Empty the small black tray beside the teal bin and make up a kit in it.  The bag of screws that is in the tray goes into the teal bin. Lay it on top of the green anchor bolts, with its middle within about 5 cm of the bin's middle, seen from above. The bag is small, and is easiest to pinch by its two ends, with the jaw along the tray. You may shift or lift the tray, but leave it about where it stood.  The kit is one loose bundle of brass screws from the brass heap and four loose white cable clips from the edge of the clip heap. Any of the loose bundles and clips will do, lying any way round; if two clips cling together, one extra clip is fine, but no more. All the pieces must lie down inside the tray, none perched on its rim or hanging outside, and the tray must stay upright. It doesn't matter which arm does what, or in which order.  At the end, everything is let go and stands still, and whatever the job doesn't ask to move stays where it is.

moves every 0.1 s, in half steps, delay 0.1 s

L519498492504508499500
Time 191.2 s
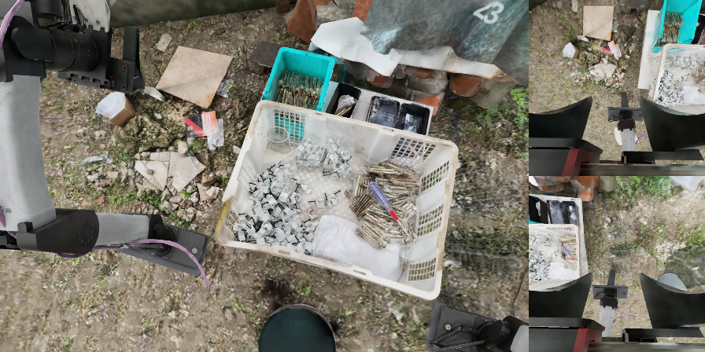C575 R617645278511587548596502474087 L416645331509589544597503474087

L536496481508516497500
L559502492512524496500
L573502509517530493500
L581510516516532491500
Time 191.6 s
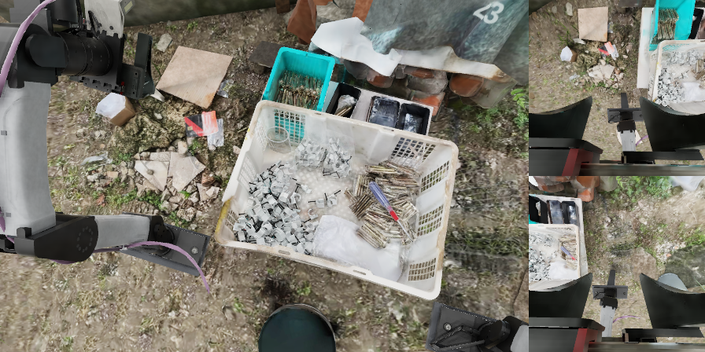C575 R617645278511587548596502474087 L423647331514588546593503464087

L582522517509532491500
L579526514507532493500
L579528517505534494500
L560524511502526496500
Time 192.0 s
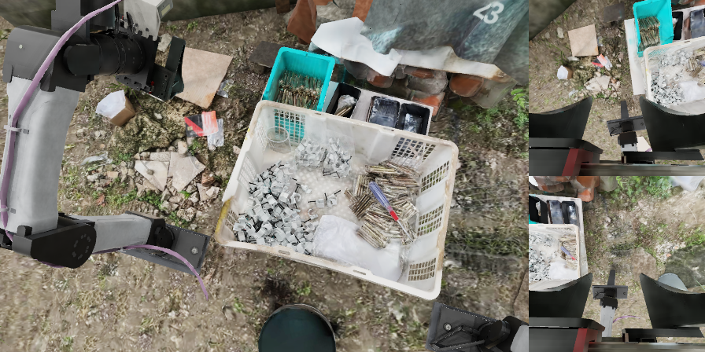C575 R617645278511587548596502474087 L436652335525585546587502450087

L562528514502528496481
L570532518503530498481
L578538520503534498489
L562532514500528497500
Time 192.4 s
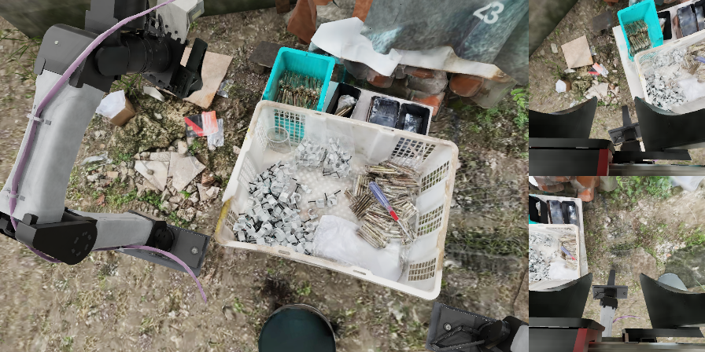C575 R617645278511587548596502474087 L446658338532584543579502438068

L561532513500528497500
L571532516502530496500
L582538517502536496500
L565534512500530497500
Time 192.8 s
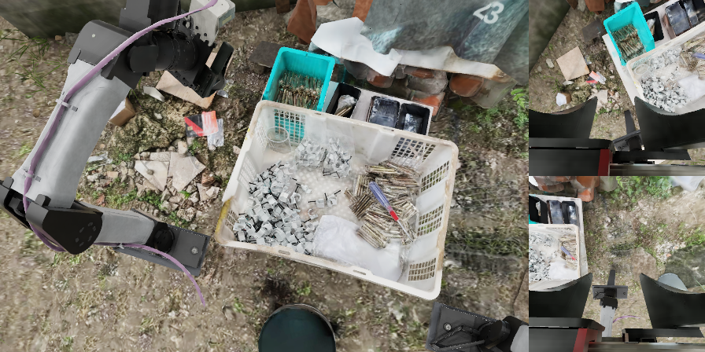C575 R617645278511587548596502474087 L456664341538584539570502428068

L567528514502530496500
L575520518505532494500
L587520521509538491500
L568508515507530493500
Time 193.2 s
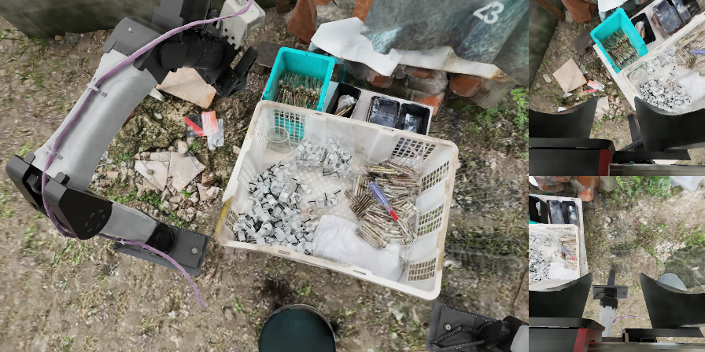C575 R617645278511587548596502474087 L466671343544584533559501419068

L569502517509530491500
L579498524512532489500
L596502530512536486500
L574498520509530489500
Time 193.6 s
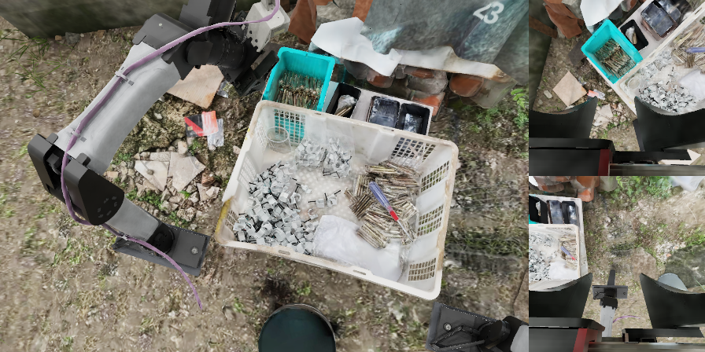C575 R617645278511587548596502474087 L476675346550582528547501412068

L573500519509530489500
L580500521511534487500
L592508525511538487500
L573506516507532490500
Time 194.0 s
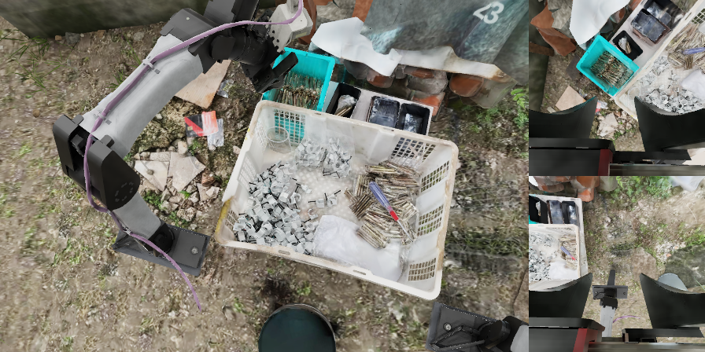C575 R617645278511587548596502474087 L486680349555581521534501406068

L573508516508532487500
L581506520509534486500
L594512521508538484500
L575510512506532488500
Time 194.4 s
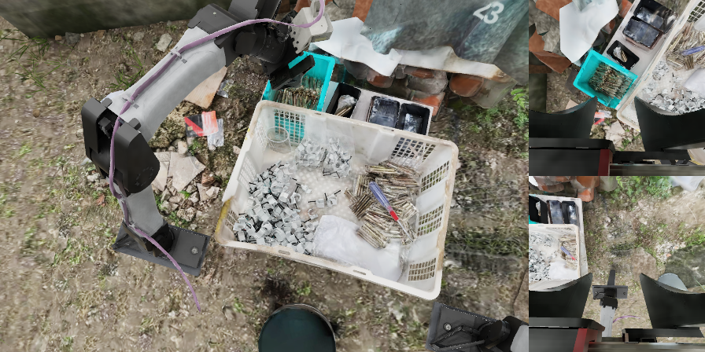C575 R617645278511587548596502474087 L496686352560579513521501402068

L571516510506532488500
L575516512505532486500
L585528512505536486500
L567522504502530489500
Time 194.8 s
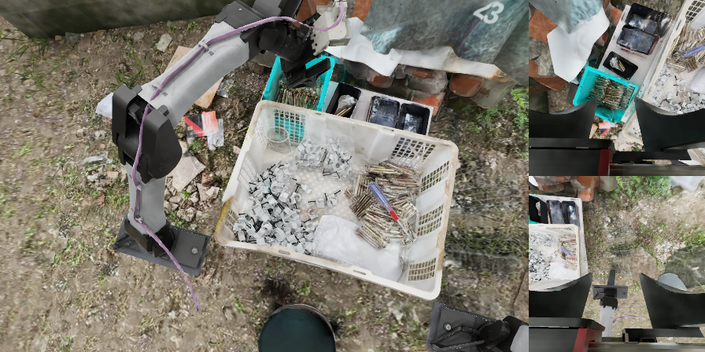C575 R617645278511587548596502474087 L505692354563577505508500400068

L561528503502528489500
L565528507505528486500
L573538512504530485500
L570552508504530485500
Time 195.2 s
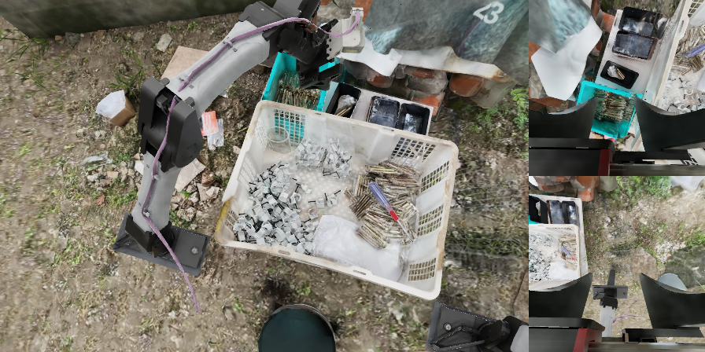C575 R617645278511587548596502474087 L513701356565576497496500400068

L562558507505526486500
L548536505507520485500
L532528504507514490500
L521522502505510494500
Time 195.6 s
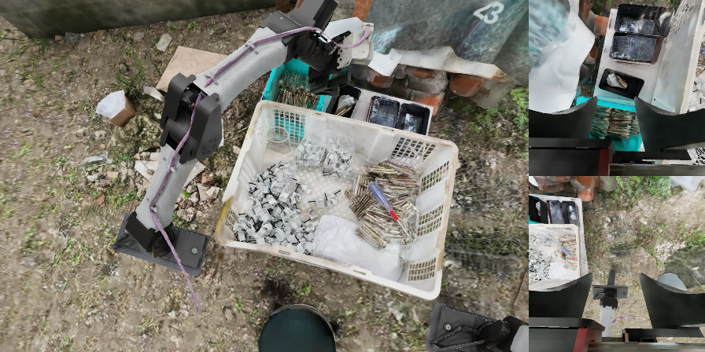C575 R617645278511587548596502474087 L518711357566575493488501401068

L513532498502508499500
L508544494
L506542495501504502500
L505530494
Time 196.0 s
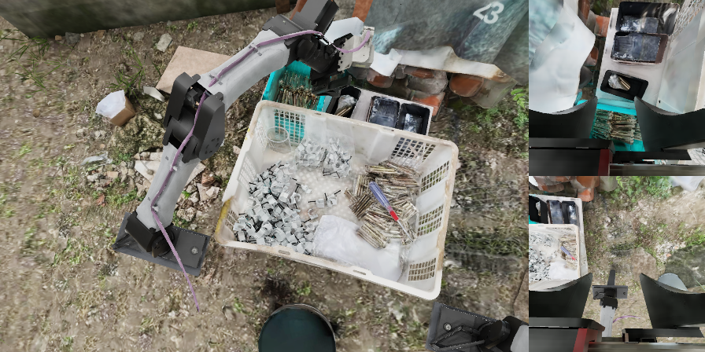C575 R617645278511587548596502474087 L518715358566575492487501401068

L505528494
L506526495
L508526497
L506528498
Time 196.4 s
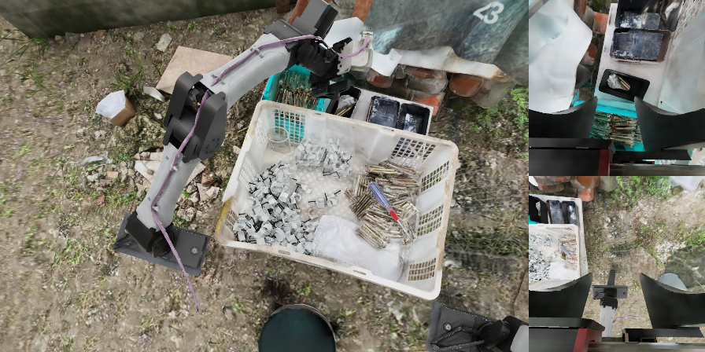C575 R617645278511587548596502474087 L518718357566575493487502401068

L506532498
L505532496
L505526496
L505520496
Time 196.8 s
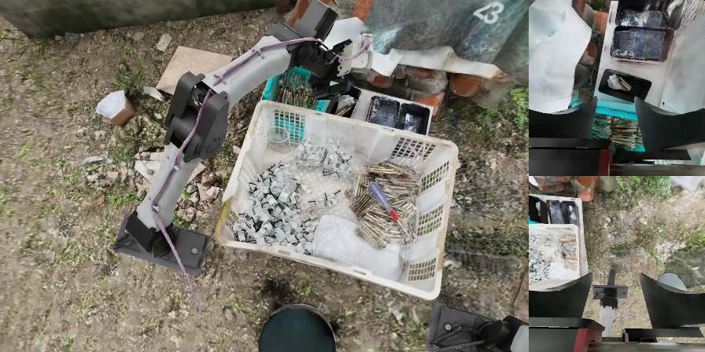C575 R617645278511587548596502474087 L518720357566575492487501401068

L505514496
L505514496
L505514496
L506512498
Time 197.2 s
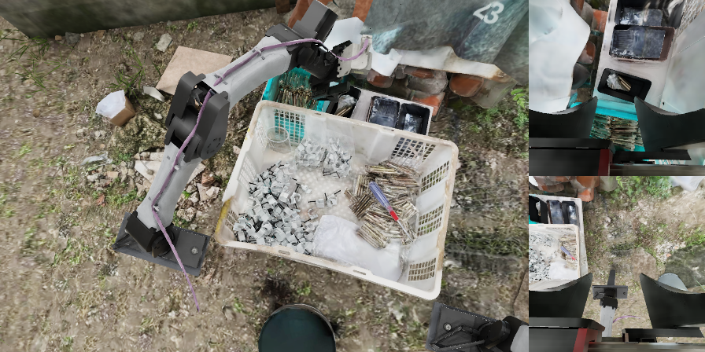C575 R617645278511587548596502474087 L518721357566575492487501401068

L506512498
L506512498
L506512498
L506512498
L506512498
L505512496
L505512496
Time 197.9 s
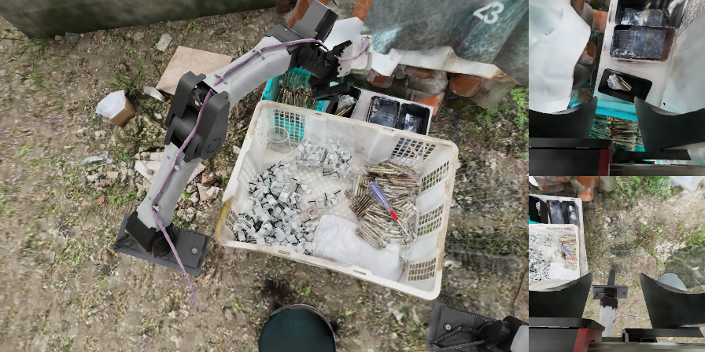C575 R617645278511587548596502474087 L518721357566575492487502401068

L505512496
L502510496
L502504499
hold
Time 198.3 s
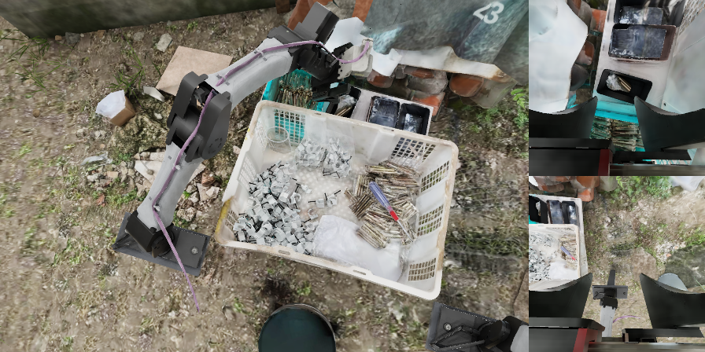C575 R617645278511587548596502474087 L519722357565575492486501401068

hold
L509502499504500505500
L516506498506500508500
L519518496509502513500
L522524496512502516500
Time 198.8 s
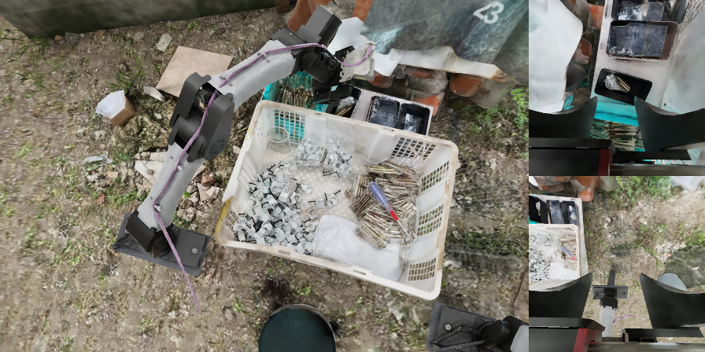C575 R617645278511587548596502474087 L520726355562578491485501401068

L519526499512504521500
L517528503514504522500
L516526508516506523500
L514524512516506523500
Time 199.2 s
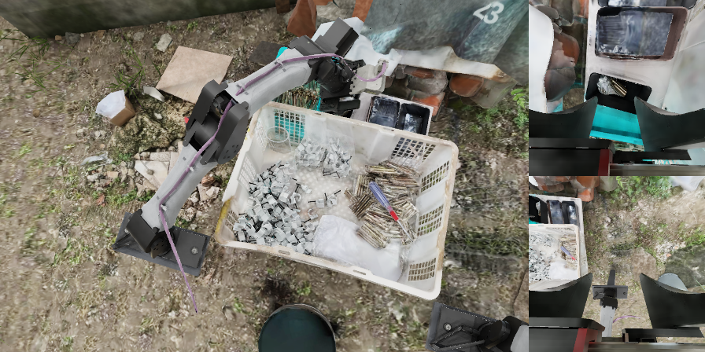C575 R617645278511587548596502474087 L522733352550586491481501402068

L512522513516506518500
L509524516514504512500
L503520515510502507500
L499516513508500504500
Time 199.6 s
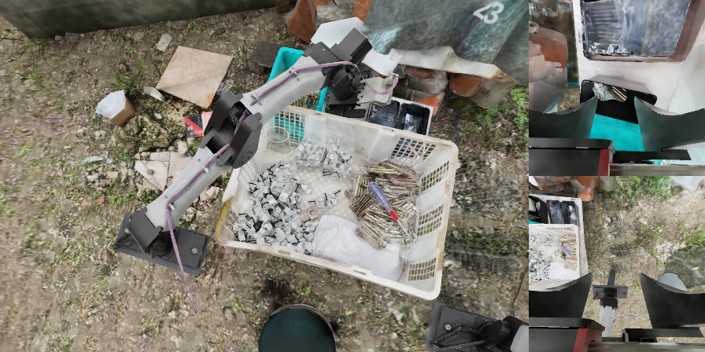C575 R617645278511587548596502474087 L523740352541591493477503403068

L500508510
L502504506
L497512500501500502500
L497504500
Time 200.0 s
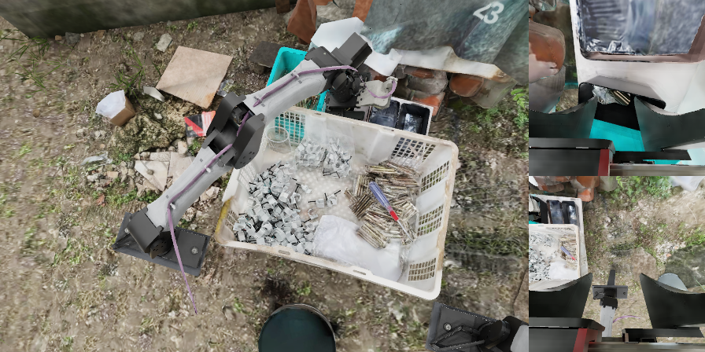C575 R617645278511587548596502474087 L522744352540591495477504403068

L502500503
L502504503
L502510503
L501510502
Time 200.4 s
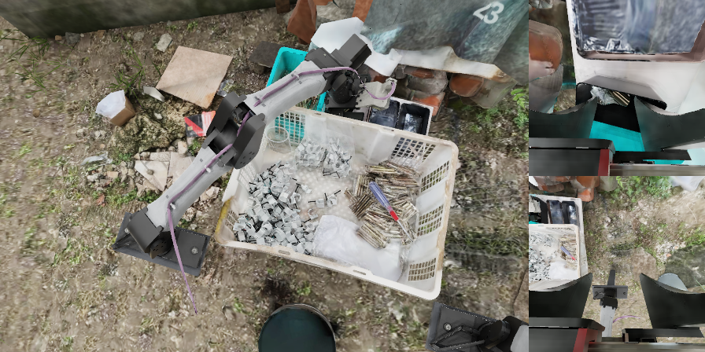C575 R617645278511587548596502474087 L523744353541591495477505403068

L499510498
L500506500
hold
hold
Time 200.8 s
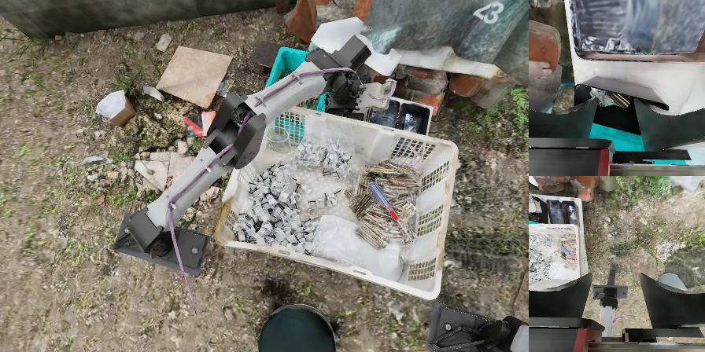C575 R617645278511587548596502474087 L522745352540591495477505403068

L500500500500500500460
L500500500500500500460
L500502500500500500460
L499502498498500501460
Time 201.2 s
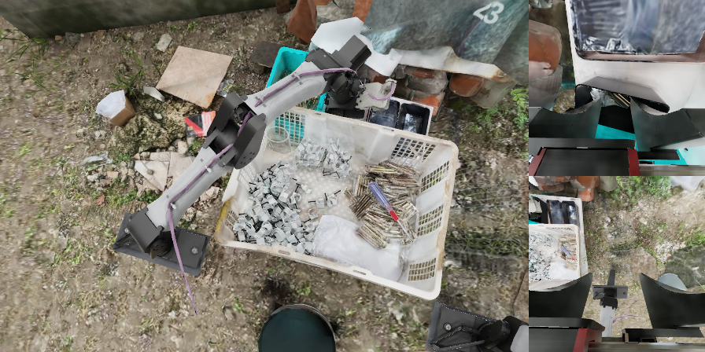C575 R617645278511587548596502474087 L522745353540591495477505403051

L499500498498500501460
L500500500500500500460
L511454509504500495490
L520408518510500490490
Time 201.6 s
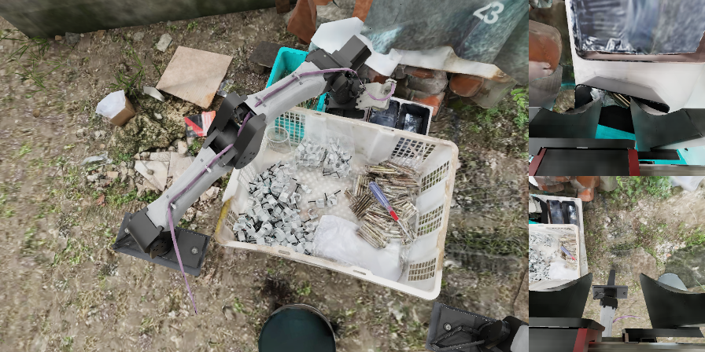C575 R617645278511587548596502474087 L522745352540591495477505403051

L520386518511498487490
L521370519512498486490
L520354518510500483490
L526360523513500481490
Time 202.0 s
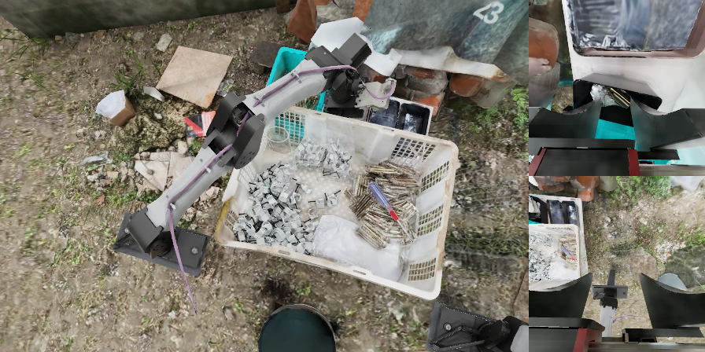C575 R617645278511587548596502474087 L521741351538592493477502403051

L528354524512500476490
L510358520509502479490
L496360518506502478490
L490346517508502477490
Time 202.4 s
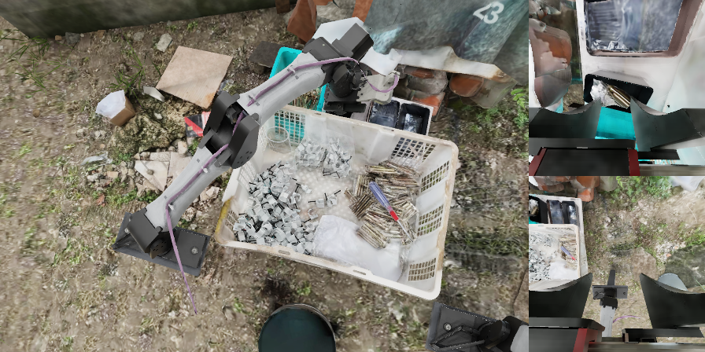C575 R617645278511587548596502474087 L522731351541591494476505403051

L480340524508500477490
L456344534506496481490
L430354536502494486490
L417394538500494490490
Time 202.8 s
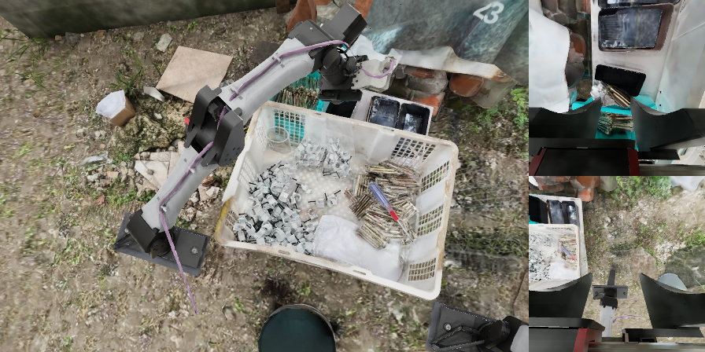C575 R617645278511587548596502474087 L516715354544590495477506403051

L414430538500496493490
L420456529498496497490
L430478526499498498490
L438486530502498499490
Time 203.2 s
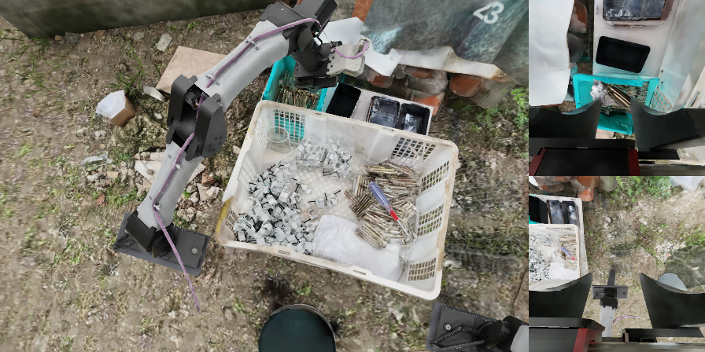C575 R617645278511587548596502474087 L502716358541591493480501402051

L452478530505498496490
L464488529506496495490
L469506522504496499490
L471512514501496502490
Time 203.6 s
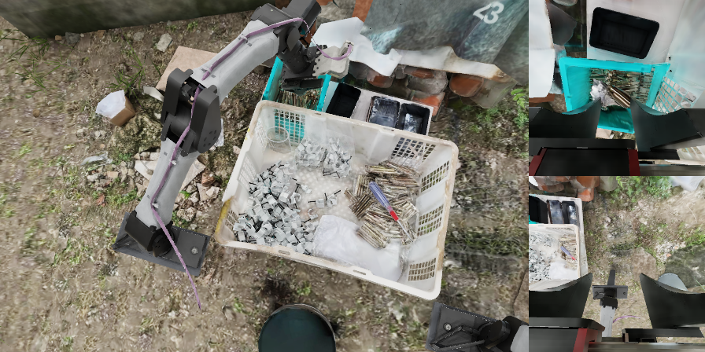C575 R617645278511587548596502474087 L495723360538592491481498402051

L476506518
L482512513503498500490
L489516508501500502490
L495516504
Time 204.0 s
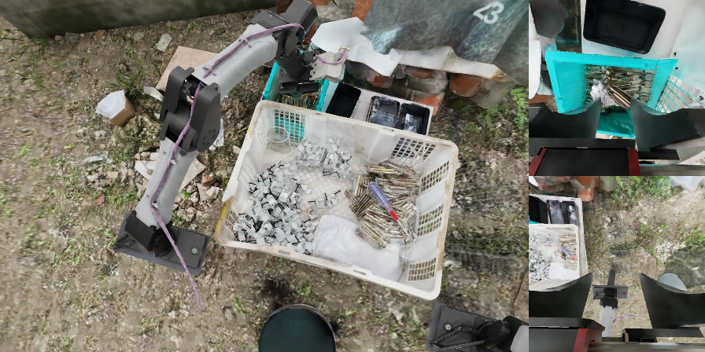C575 R617645278511587548596502474087 L494726360537592491481498402051

L497520502
L496518498498500501490
L496516498
L497514500
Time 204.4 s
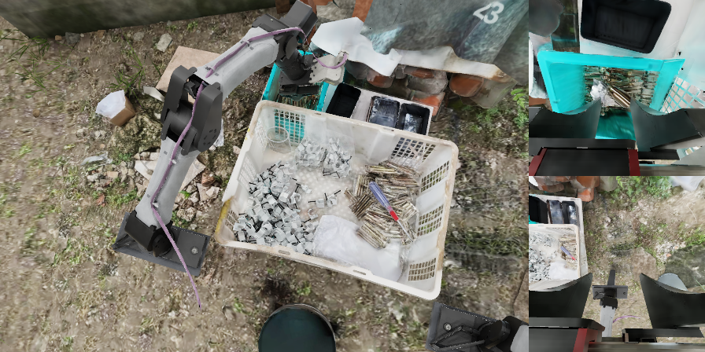C575 R617645278511587548596502474087 L493730360537592491481498402051

L497514502
L497514502
L496514501
L496508501
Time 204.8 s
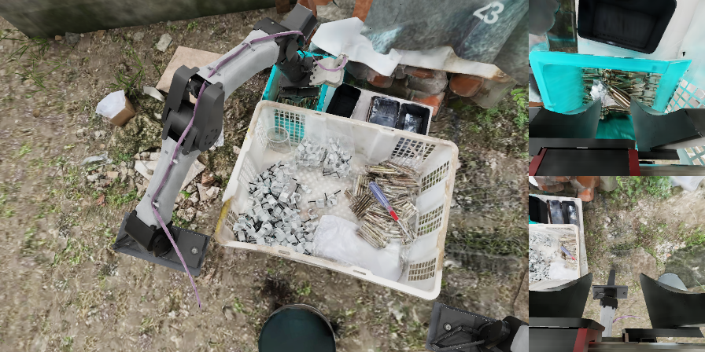C575 R617645278511587548596502474087 L494733360537592491481498402051

L496502501
L497498502
L498496504
L498496504
L498496504
L498496504
L498496504
L498496504
L498496504
L498496504
L498496504
L498494504
L498496504500500500514
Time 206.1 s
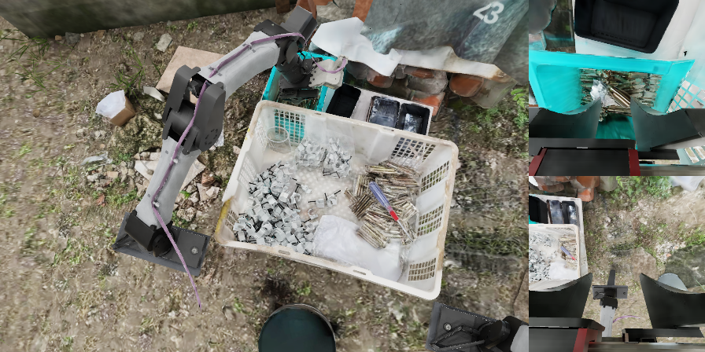C575 R617645278511587548596502474087 L493733360537593490481498402051

L500496503500500500514
L500494503500500500512
L500494503
L500494503
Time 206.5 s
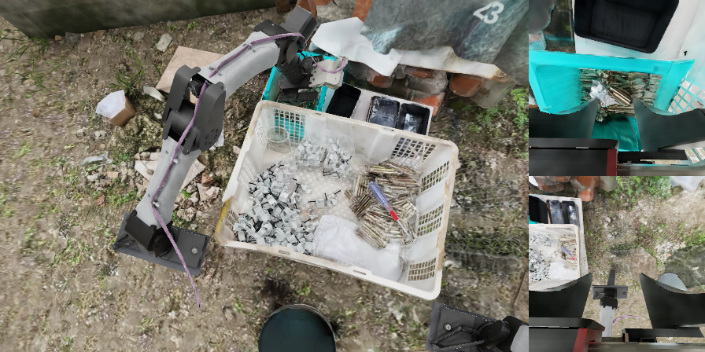C575 R617645278511587548596502474087 L493733360537593490480498402064

L500494503
L509450516508500494500
L522406526515500489500
L525376524513500488500
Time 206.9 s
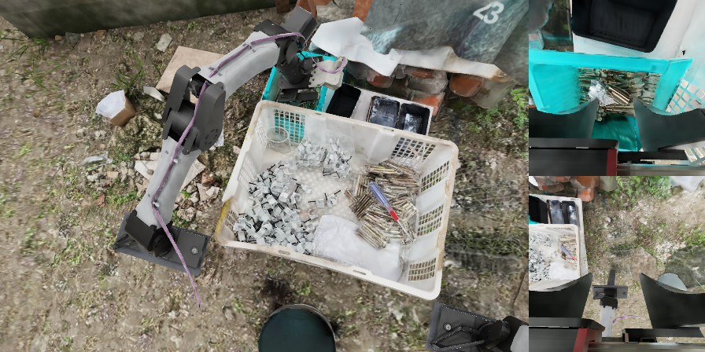C575 R617645278511587548596502474087 L493732359536593490480497402064

L526356518512498486500
L530372508505494486500
L539390499499490486500
L555374490502480482500
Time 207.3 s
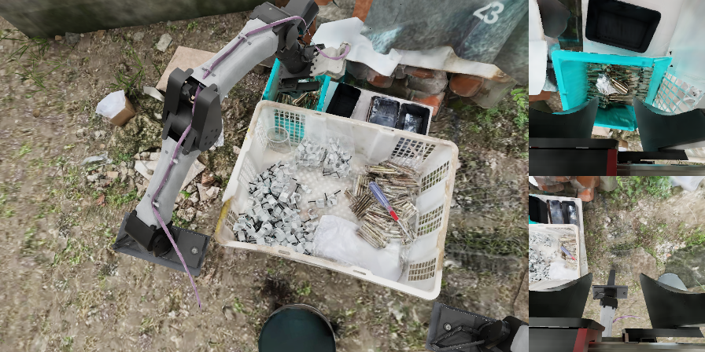C575 R617645278511587548596502474087 L495718361537592491482497402064

L564364476500472480500
L570358450500460480519
L575342436505452479519
L550368449505462484510
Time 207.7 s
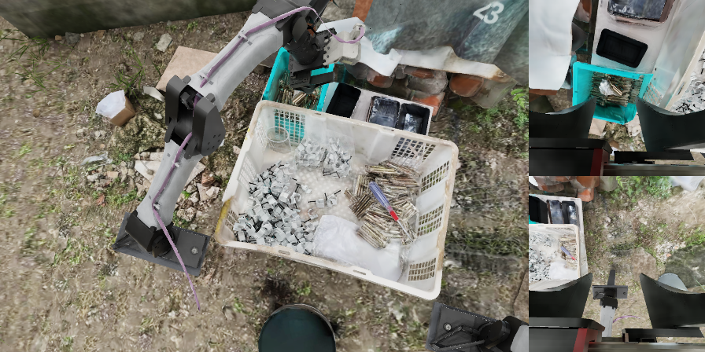C575 R617645278511587548596502474087 L503706357542590495494498400077

L533392447502462489500
L523424444500462493500
L520436436498460497500
L517438448500468497500
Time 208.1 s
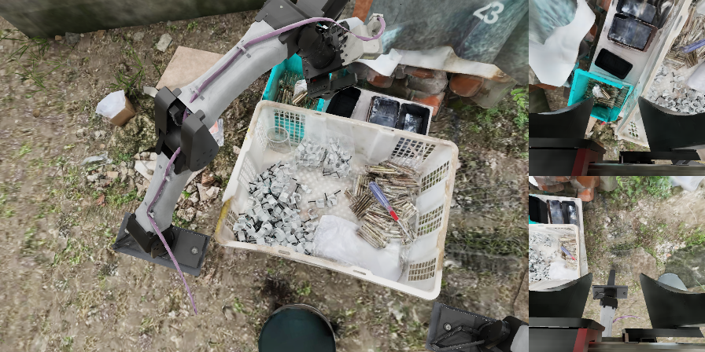C575 R617645278511587548596502474087 L511694347545589504512498401082

L525434442501468494500
L524438438501466492500
L526442430500462493500
L518444443500470493500
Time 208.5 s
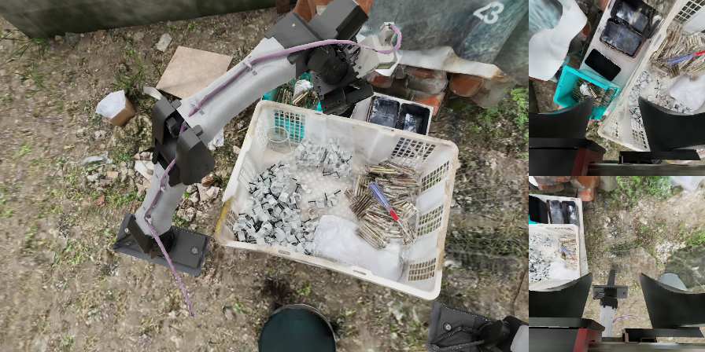C575 R617645278511587548596502474087 L516691336544590508524497403082

L519446444500470493500
L520452439500466493500
L522452432500462493500
L518452443501470492500
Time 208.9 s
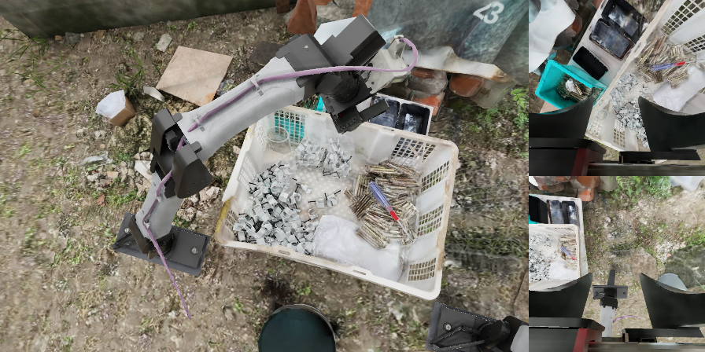C575 R617645278511587548596502474087 L521689325542590511536495407082

L518452443501470492500
L515456439501468492500
L518458433500464493500
L515458445500470493500
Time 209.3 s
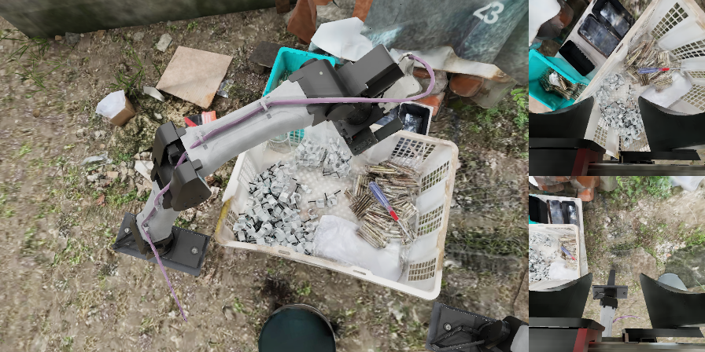C575 R617645278511587548596502474087 L525689314539591514546494411082

L517466445500470493500
L519474444498466494500
L524482438499464496500
L521484448499470496500
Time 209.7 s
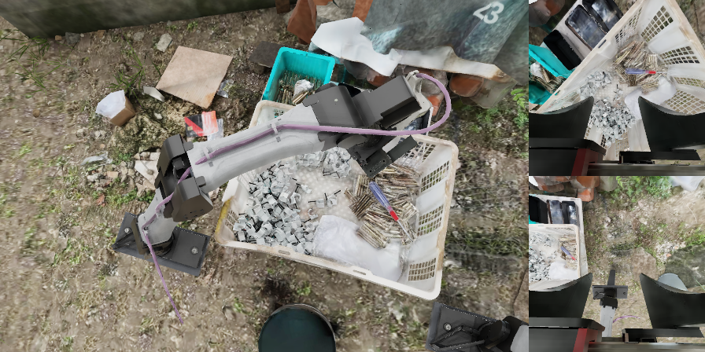C575 R617645278511587548596502474087 L529689303537591517556493417082

L526490447498470494500
L528498447498466494500
L532506442498462497500
L526506451498470497500
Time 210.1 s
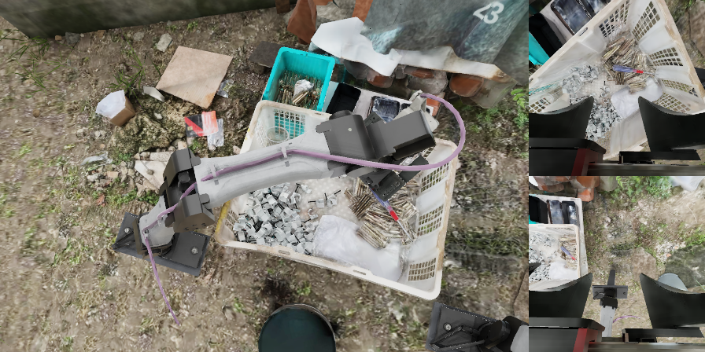C575 R617645278511587548596502474087 L533690292534592519565491425082

L524518455498472497500
L521528460499470496500
L520542456499468498500
L511540465500476500500
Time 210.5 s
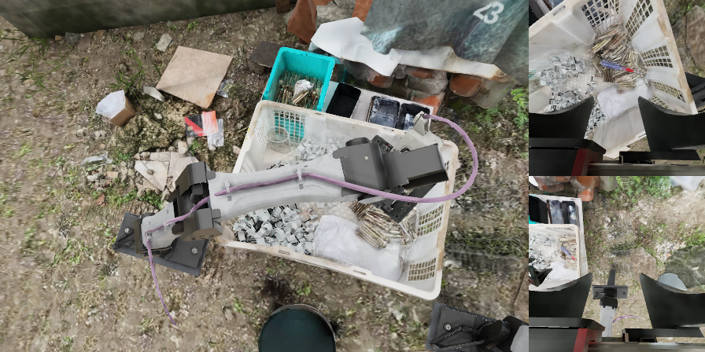C575 R617645278511587548596502474087 L537694284533592521573489432082

L506552471498480501500
L505552484500480500500
L502548489503482500500
L499548491504486502500
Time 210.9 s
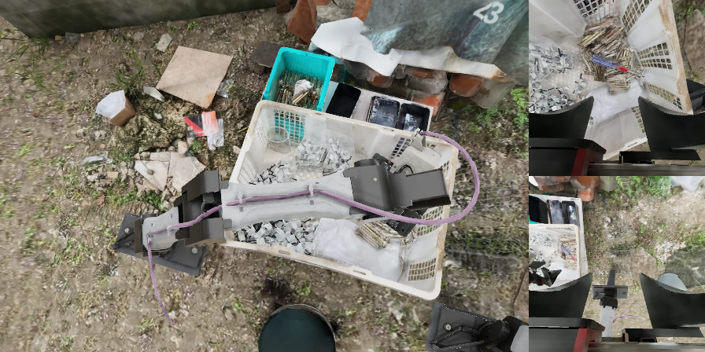C575 R617645278511587548596502474087 L538702279532592522577488438082

L498540494503490500500
L497536500503492500500
L495530504504494502500
L495526504504494502500
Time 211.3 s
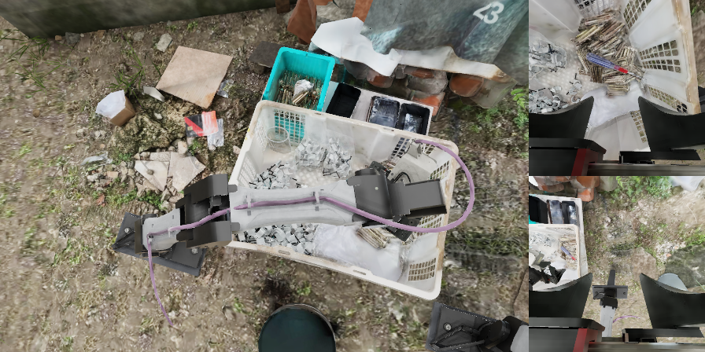C575 R617645278511587548596502474087 L539707278531592522579488439082

L497524502504494502500
L497526502504494502500
L497526502
L494526502
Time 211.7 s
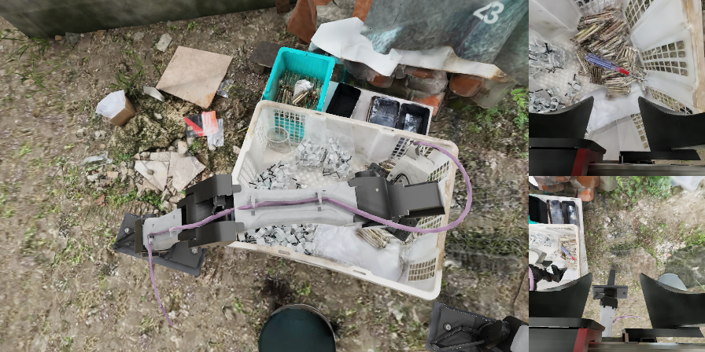C575 R617645278511587548596502474087 L539710278531592522579488440082

L494518502
L494512502
L497508502
L497508502
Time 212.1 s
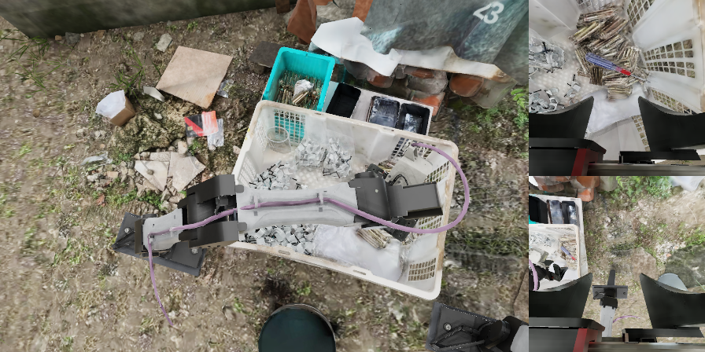C575 R617645278511587548596502474087 L538711278531593522579488440082

L497508502
L497508502
L497508502
L497506502
L497506502
L497508502
L497508502
L497506502
L497506502
L500516503
L503526500506498501500
L502542499
L497550500505498504500
L494554499505496504500
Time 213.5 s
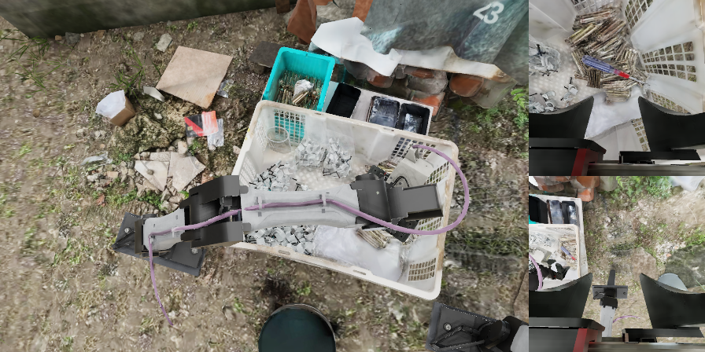C575 R617645278511587548596502474087 L540716277531592523579488440082

L496552501507496503500
L494550499507496503500
L494546499505496504500
L494532502504496502500
